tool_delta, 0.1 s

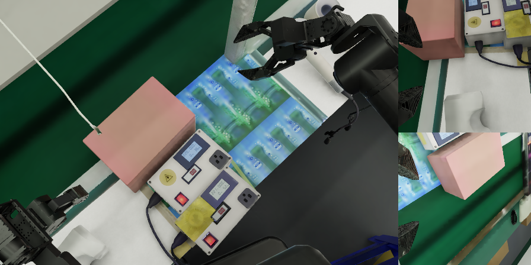R 89 896 454, -74 67 9, -13 -27 95, 66. L -271 913 106, 16 94 30, -69 32 -64, 61. Camera 1142, 0 96 29, 100 0 0

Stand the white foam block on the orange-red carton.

R500500500500500500501 L524512522490501500501
